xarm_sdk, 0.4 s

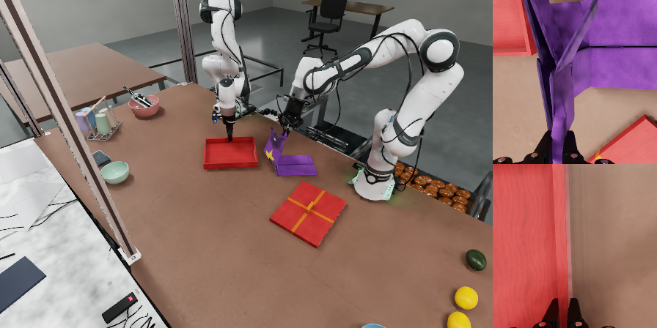R 213 -241 54, -3 -1 -100, -66 -75 2, 9. L 177 121 244, 33 -2 -94, -67 70 -25, 12. Camera 1082 759 972, -54 -54 -64, -71 71 0
right.set_servo_cartesian([212.8, -241.4, 54.2, 178.6, 0.8, -41.2])
right.set_gripper_position(89)
left.set_servo_cartesian([177.3, 120.9, 243.8, -165.1, 12.4, -132.7])
left.set_gripper_position(111)

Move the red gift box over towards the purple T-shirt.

right.set_servo_cartesian([235.0, -182.6, 54.1, 180.0, 0.4, -43.6])
right.set_gripper_position(0)
left.set_servo_cartesian([177.3, 121.2, 243.6, -165.1, 12.3, -132.7])
left.set_gripper_position(0)
